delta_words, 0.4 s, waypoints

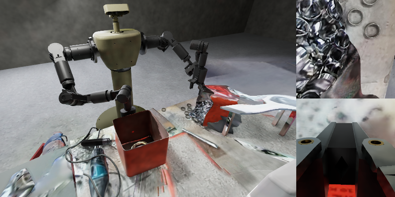R -123 792 747, 0 100 0, 91 0 42, 0. L 353 618 992, 0 100 7, -50 -6 86, 78. Camera 821, 0 56 83, 100 0 0

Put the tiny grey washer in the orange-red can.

R right 1 down 11 near 8 tipaway 0 open 36
